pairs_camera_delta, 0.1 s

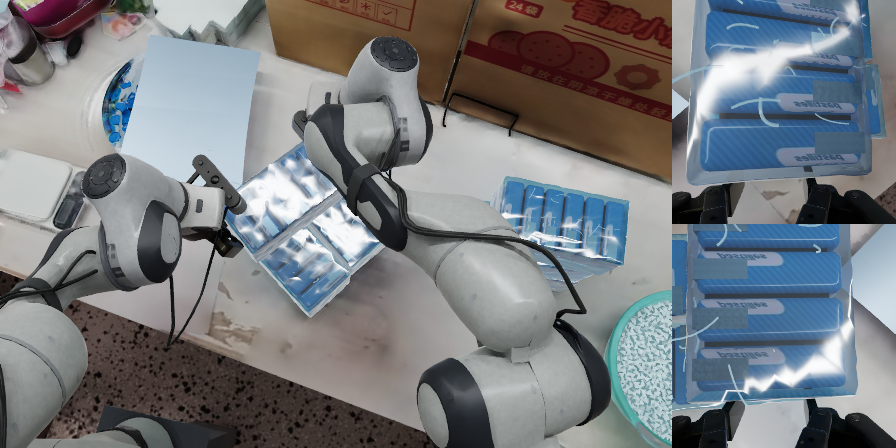R -11 -120 1112, -27 32 91, -62 -78 9, 53. L -198 23 1079, 32 26 91, 63 67 -41, 53. Camera 1237, 0 -28 -96

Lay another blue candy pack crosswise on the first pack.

R: position x=-20 y=+16 z=+18 rotation rx=-3.2 ry=-4.8 rz=-2.1 grip=-1 | L: position x=+51 y=-34 z=+7 rotation rx=+4.0 ry=+2.3 rz=-3.3 grip=+1
